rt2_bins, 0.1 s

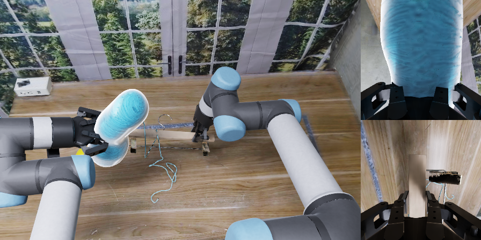R 605 -47 195, 0 26 -97, -100 0 0, 27. L 494 185 420, 22 -88 -41, 97 21 9, 40. Camera 42 46 1131, 55 -4 -83, -7 -100 0

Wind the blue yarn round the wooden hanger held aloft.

0 125 129 126 128 128 128 255 132 128 130 128 128 128 255
